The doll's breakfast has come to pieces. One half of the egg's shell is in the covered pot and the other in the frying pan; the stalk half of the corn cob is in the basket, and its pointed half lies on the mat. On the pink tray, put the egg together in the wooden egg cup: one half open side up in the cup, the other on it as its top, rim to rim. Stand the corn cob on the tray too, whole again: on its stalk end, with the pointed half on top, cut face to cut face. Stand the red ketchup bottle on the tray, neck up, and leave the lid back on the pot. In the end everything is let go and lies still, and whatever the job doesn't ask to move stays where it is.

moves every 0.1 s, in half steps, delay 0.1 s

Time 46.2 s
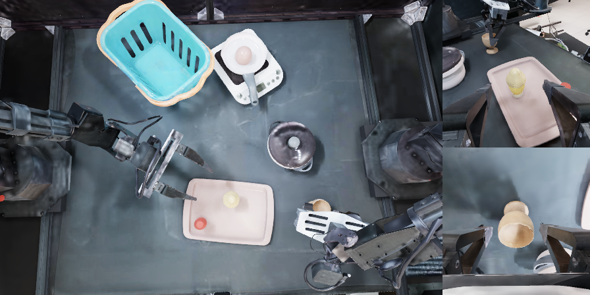C578 R564678249505597525598500478063 L497663261587520455454503411064

R502500500500500500472 L502496502
R502500500500500500482
R500500500500500500491
R500500500500500500491
R500500500500500500491
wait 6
R498482498
R494466496498500502490
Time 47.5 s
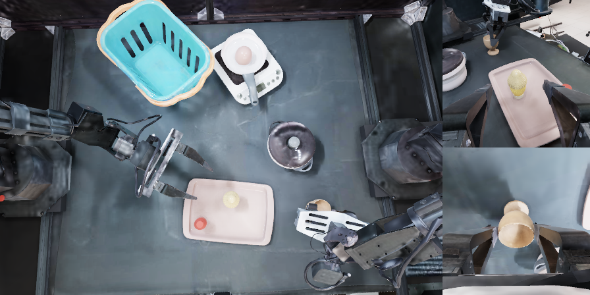C578 R564679250506596526598500478045 L497662262588519456454503411064

R477436490494498508490
R459412481489498515490
R414414472489498515490
R374426466491498513490
R348456464496498508490
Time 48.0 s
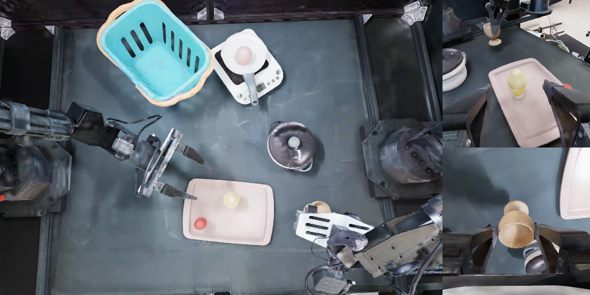C578 R557666247501597523598504479045 L497662262588519456454503411064

R340480462500498502490
R362506467502496498490
R386522471504494496490
R423530479502494494490
R451534485502496496490
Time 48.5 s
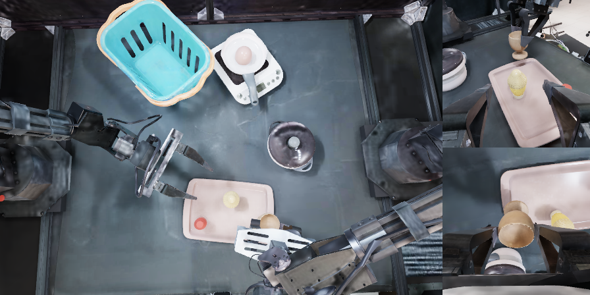C578 R529668241503597525598502482045 L497662262588519456454503411064

R475530490
R486524495500498500490
R490514495
R490508497
R492500497
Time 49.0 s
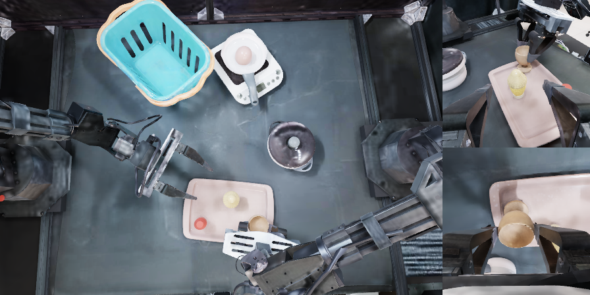C578 R526676240506596527599499483045 L497662262587519456454503411064

R494496498
R494494498
R496492500
R496492500
R494490500
R496492500
R496492500
R496492498
R496492498
R496492498
R496494498
R496494498
R496496498
